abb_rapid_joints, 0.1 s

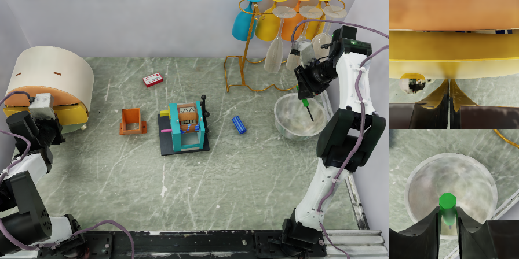R joints -15 117 115 -72 -24 -53, 430 -376 179, 35 33 -87, 66 -75 -2, 16. L joints 22 77 29 18 18 9, 353 398 103, 89 3 -45, 4 -100 3, 0. Camera -180 3 960, 52 -4 -85, -2 -100 3
T_ROB_R: MoveAbsJ [-14.9,117.4,115.0,-72.0,-24.1,-52.9], vmax, fine, tool0;
T_ROB_R: g_MoveTo 15.7;
T_ROB_L: MoveAbsJ [22.2,76.6,29.3,18.4,17.9,9.1], vmax, fine, tool0;
T_ROB_L: g_MoveTo 0.0;

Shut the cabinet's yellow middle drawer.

T_ROB_R: g_MoveTo 0.0;
T_ROB_L: MoveAbsJ [21.6,76.1,31.1,21.2,17.7,8.2], vmax, fine, tool0;
